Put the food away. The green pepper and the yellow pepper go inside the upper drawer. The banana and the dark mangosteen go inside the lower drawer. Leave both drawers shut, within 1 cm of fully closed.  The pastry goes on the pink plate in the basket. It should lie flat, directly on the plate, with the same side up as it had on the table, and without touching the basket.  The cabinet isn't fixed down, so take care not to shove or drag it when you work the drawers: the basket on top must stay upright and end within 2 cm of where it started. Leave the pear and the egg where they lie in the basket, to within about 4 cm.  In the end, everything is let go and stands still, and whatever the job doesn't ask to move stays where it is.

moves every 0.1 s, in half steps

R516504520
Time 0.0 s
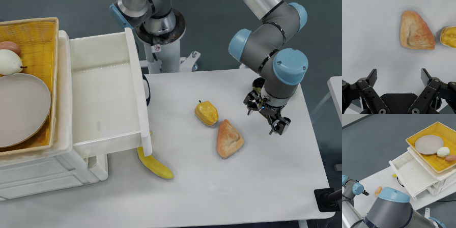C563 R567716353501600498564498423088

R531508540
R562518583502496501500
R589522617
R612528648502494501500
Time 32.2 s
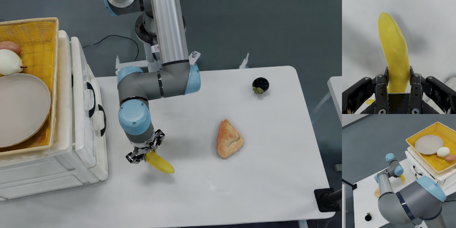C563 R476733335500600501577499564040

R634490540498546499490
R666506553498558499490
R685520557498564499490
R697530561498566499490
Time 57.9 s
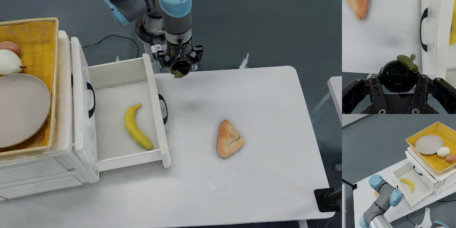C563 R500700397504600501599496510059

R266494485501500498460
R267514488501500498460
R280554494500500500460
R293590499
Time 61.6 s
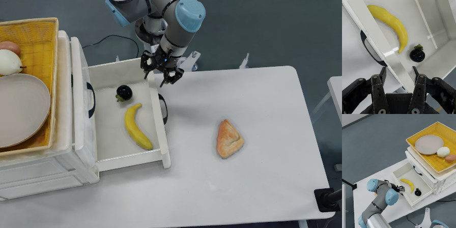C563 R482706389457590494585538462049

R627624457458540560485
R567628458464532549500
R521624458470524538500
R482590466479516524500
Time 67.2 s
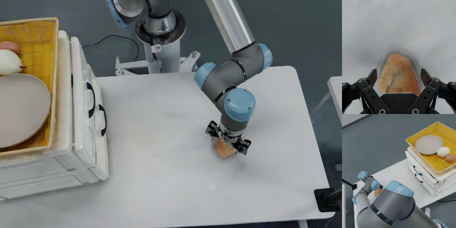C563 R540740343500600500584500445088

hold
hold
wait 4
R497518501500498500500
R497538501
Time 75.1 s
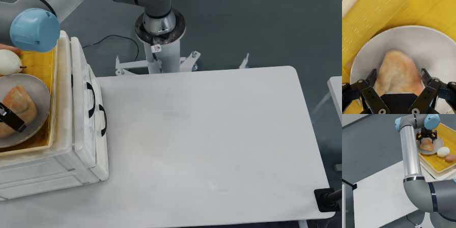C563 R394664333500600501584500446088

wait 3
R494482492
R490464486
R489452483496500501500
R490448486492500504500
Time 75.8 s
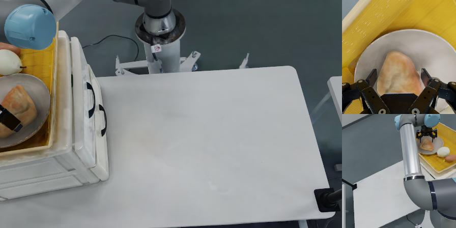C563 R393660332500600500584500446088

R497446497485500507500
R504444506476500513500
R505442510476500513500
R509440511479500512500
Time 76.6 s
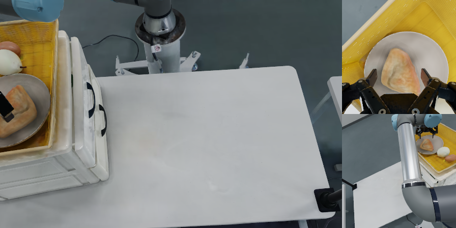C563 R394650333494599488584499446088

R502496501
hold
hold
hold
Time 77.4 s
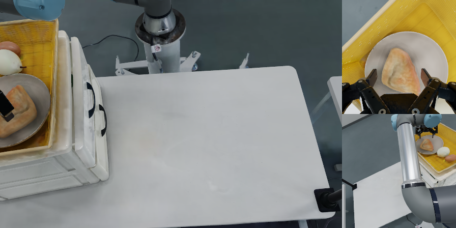C563 R394649333493599487584499446088

hold
hold
hold
hold
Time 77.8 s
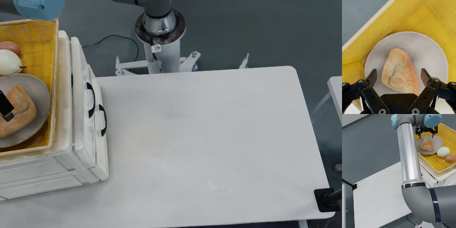C563 R394649333493599487584499446088

done
